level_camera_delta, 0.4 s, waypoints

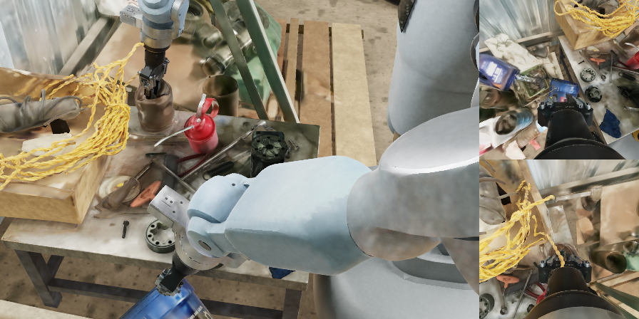R -229 798 1034, -19 98 9, 40 -1 92, 23. L -124 751 450, -37 91 20, 48 0 88, 29. Camera 891, 0 70 71, 100 0 0

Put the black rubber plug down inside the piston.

R502523500500500500487 L500500500500500500499
